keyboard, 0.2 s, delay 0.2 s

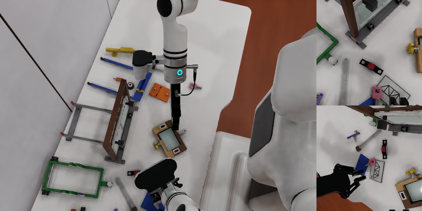R 46 810 268, 2 79 -62, -3 62 79, 14. L 11 889 113, -17 93 33, 87 -2 49, 11. Camera 949, 0 93 37, 100 0 0

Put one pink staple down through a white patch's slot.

R> x1 L> a4 r1 s7 k5 l2
